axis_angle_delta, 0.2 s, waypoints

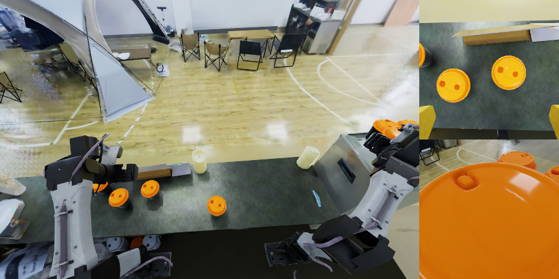R 261 -643 374, 61 -71 -36, -76 -66 0, 73. L 268 358 296, 45 0 -89, 1 -100 0, 94. Camera -61 28 850, 65 -3 -76, -7 -100 -2

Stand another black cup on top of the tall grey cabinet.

right position: 0.1 -4.1 -1.4; rotation: 0.12 -0.04 -0.99 3.0; gripper: 7.1
left position: 0.0 0.0 0.0; rotation: 0.30 -0.82 -0.49 0.1
